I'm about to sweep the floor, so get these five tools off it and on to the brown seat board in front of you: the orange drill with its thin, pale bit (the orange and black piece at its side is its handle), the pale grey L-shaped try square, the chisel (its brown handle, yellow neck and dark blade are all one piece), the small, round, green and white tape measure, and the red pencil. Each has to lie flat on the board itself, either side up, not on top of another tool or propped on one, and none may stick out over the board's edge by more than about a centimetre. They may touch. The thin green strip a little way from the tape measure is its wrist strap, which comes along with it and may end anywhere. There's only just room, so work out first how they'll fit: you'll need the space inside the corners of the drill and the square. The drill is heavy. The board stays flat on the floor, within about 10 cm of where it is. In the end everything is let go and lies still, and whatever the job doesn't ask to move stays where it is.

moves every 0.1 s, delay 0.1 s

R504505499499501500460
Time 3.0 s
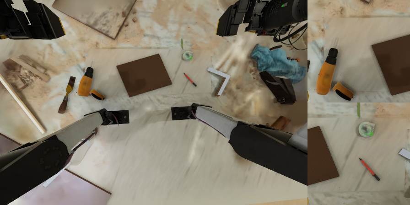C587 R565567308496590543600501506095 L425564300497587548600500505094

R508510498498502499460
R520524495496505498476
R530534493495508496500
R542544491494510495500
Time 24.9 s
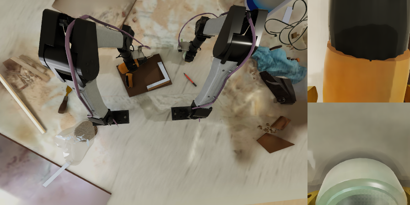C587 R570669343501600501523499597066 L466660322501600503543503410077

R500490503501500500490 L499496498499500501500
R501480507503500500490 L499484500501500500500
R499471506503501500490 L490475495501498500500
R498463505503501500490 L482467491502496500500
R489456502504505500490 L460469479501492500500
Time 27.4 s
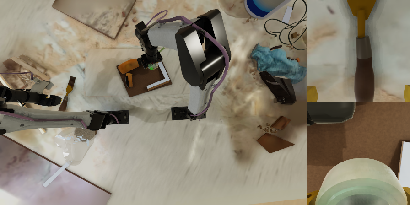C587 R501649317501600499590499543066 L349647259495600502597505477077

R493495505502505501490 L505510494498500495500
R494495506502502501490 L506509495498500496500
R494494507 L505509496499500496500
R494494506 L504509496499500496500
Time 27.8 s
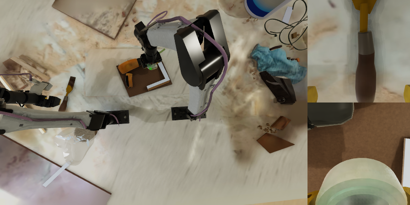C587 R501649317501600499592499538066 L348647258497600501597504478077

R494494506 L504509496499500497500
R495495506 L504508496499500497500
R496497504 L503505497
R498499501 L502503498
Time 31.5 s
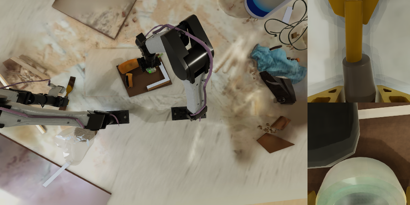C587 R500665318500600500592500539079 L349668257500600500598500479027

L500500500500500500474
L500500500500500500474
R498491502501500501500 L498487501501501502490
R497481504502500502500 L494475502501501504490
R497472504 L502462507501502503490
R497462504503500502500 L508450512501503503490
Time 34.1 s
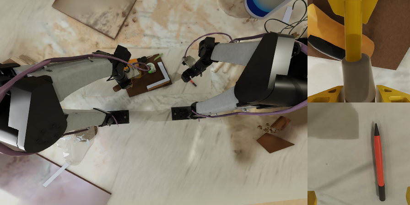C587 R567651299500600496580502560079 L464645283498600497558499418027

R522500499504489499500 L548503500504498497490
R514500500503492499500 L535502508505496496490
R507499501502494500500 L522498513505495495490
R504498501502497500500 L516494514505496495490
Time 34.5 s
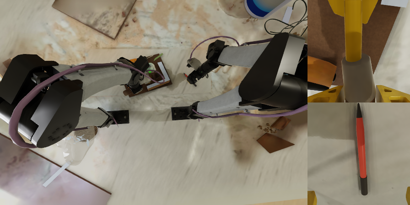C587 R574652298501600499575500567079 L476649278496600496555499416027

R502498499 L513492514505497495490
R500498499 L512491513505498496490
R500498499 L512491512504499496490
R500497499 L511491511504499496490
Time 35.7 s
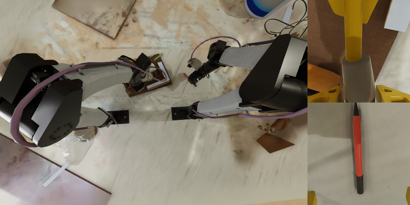C587 R575651298501600500573499568079 L480647281500600500558500418027

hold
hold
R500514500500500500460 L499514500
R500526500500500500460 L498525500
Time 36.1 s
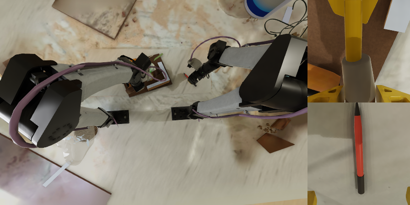C587 R575651298501600500573500568070 L480647281501600500558500418027

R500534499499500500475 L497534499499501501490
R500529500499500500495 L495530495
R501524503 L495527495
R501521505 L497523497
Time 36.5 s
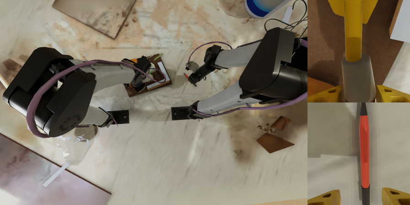C587 R575659297500600498573501568036 L480653282501600500558500418027

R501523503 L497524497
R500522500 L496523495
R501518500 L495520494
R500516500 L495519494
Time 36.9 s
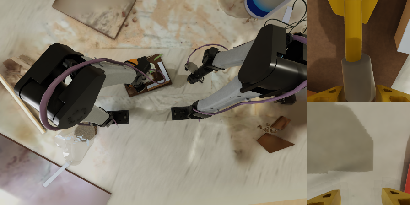C587 R575664298500600500573500568036 L481658282502600501558500418027

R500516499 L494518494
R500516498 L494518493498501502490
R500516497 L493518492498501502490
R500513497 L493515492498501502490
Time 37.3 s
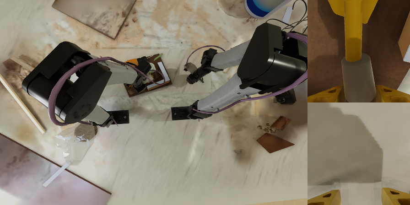C587 R575666298501600500573499568036 L481661283502600502558501418027

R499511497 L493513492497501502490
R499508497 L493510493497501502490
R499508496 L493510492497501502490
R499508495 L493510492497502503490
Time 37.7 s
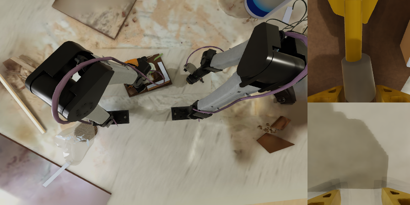C587 R575668298501600501573499568036 L481662283502600502558501418027

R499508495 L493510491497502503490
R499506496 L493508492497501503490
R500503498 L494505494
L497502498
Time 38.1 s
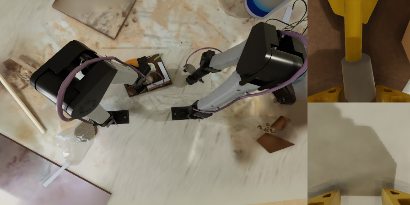C587 R575669297500600499573500568036 L480664281501600501557500418027

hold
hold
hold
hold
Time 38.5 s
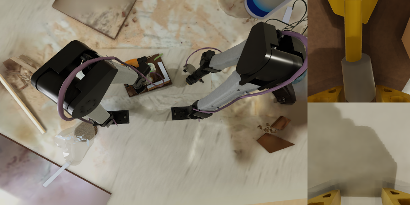C587 R575669298501600500573500568036 L480664281501600500557500418027

R501493503501500500500 L499500500500500500516
R502486506503500499500 L499500500500500500516
R502476506503500499500 L499500500500500500514
R503466507503500499500
R508458508 L501489502502500499500
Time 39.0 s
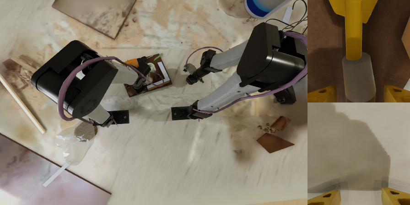C587 R575667298501600501573499568036 L480664281501600500556500417042

R512454508 L503479504503500498500
R522457511 L499462505503500498500
R528461512 L496450504
R529475510498498500500 L477445509
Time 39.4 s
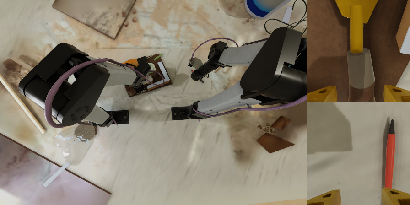C587 R580655302502600503575496567036 L480658282503600503556501417042

R526485508497497501500 L460444514
R517496504496496501500 L438455515497500503500
R510503501496496502500 L427464511495503504500
R504503499497497501500 L421473505494505504500
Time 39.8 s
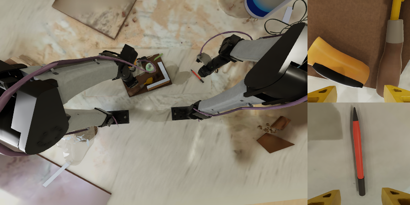C587 R588651306502600502575497566036 L467642289503600505561502421042

R503499500498497501500 L420476502495507503500
R503496503 L421478496497509502500
R503495503 L422480492499510501500
R503496503 L430484488500510500500
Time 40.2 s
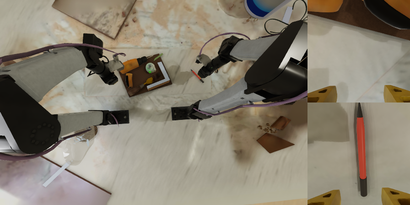C587 R588652305500600499573500568036 L439637290500600500564500423042

R502496502 L438488487500511500500
R502497502 L458492491501511500500
R501498501 L473494495501510500500
L488495499501508500500
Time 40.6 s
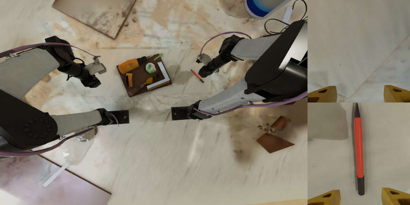C587 R589652305500600499573500569036 L419635285501600499562499421042

L495495502501506500500
L497495503501503500500
L498495503
L498495503
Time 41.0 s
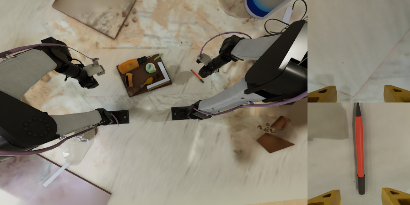C587 R589652305500600499573500569036 L418635285501600499557499418042

L498495503
L498496503
L500498501
hold
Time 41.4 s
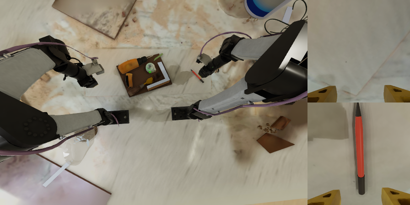C587 R589652305500600499573500569036 L417634286500600500556500417042

hold
hold
hold
hold
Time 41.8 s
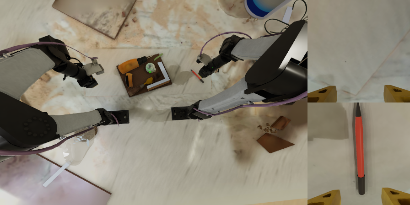C587 R589652305500600499573500569036 L417634285500600500556500417042

R500515501
R501526500
R500534499
R499528496
R499523497
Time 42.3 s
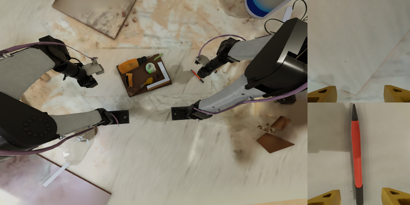C587 R589658306500600499573501569036 L417634285500600500556500417042

R500520499
R499521498
R498521495
R497518494
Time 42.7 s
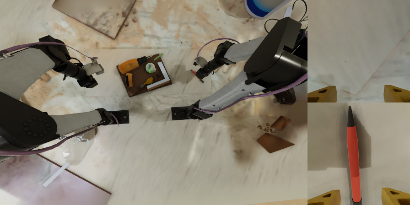C587 R589663306500600500573499569036 L417634285500600500556500417042

R498516495
R498515495
R497515494
R497515493
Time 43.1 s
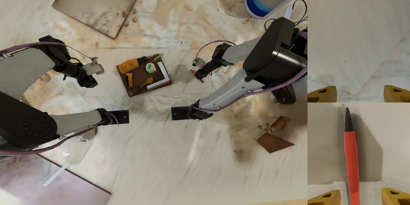C587 R590666307501600501573499569036 L417634285500600500556500417042

R497512493
R497509493
R497507493
R497506492
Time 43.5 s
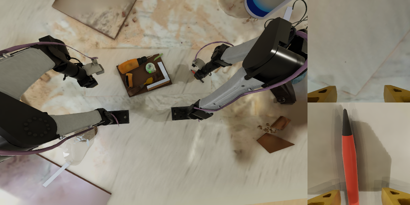C587 R590668307501600501573499569036 L417634285501600500556500417042

R496506492
R496506492
R497506492
R498504495
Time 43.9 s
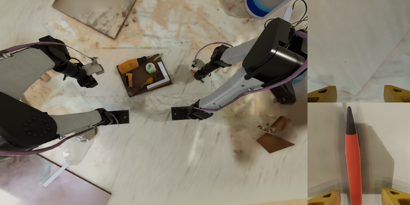C587 R589669306501600500573499569036 L417634285501600500556500417042

R499501498
hold
hold
R500500500500500500464
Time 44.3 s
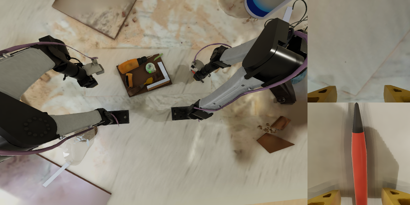C587 R589669305500600500573500569036 L417634285501600500556500417042

R500500500500500500464
R499501498499500500486
R499501498499500500491
R499500498499500500491
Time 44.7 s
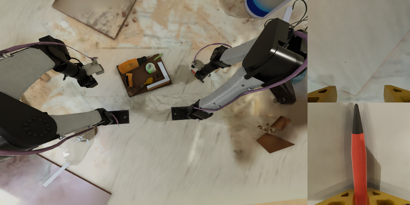C587 R589669305500600500573500569009 L417634285501600500556500417042

R499500498499500500491
R500489501501500499491
R502478504502500499491
R493467503503503499491
R484458506504505498491
R462457505504513499491
R441461503502519500491
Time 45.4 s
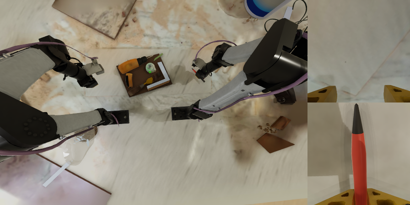C587 R586662305501600502574498567009 L417634285501600500556500417042

R427470496499525502491
R423476493498531502491
R423479493498535501491
R423480494499538501491
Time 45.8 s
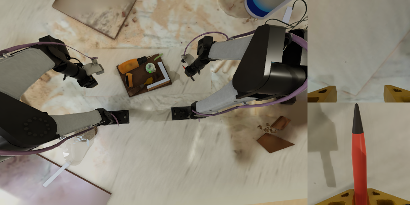C587 R562654305500600500582500557009 L417634285501600500557500418042

R423479498501539500491
R423477504503540500491
R421476509505540501491
R420479509505540501491
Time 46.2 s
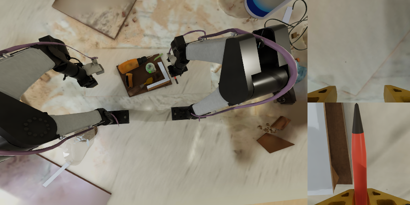C587 R536650301501600497594500533009 L417634285501600500557500418042

R420485504502540501491
R421489501501540500491
R421490501501540500491
R421491502502539500491
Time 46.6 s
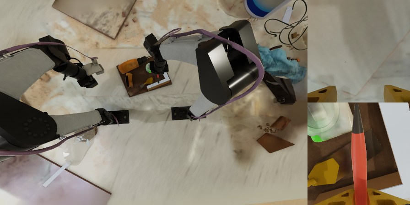C587 R508647302500600499600500504009 L417634285501600500557500418042

R428495502502537500491
R437499502501534500491
R458503501501527500491
R474505502501520499491
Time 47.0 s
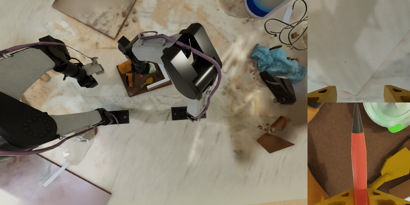C587 R484648301499600499597501476009 L417634285501600500557500418042

R489501503501513499491
R493497505502509500491
R495494506503506501491
R494493507503504501491
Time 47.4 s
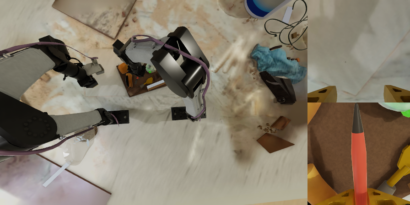C587 R481651300501600497594498465009 L417634285501600500557500418042

R495493507503503501491
R495493507503502501491
R495494506503502501491
R497496505
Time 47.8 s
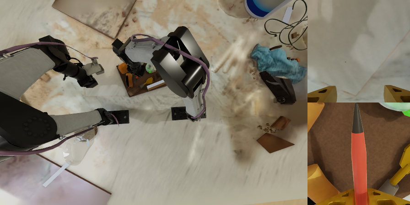C587 R480650301500600498593499463009 L417634285501600500557500418042

R499497504
R500498503
R500498502
hold
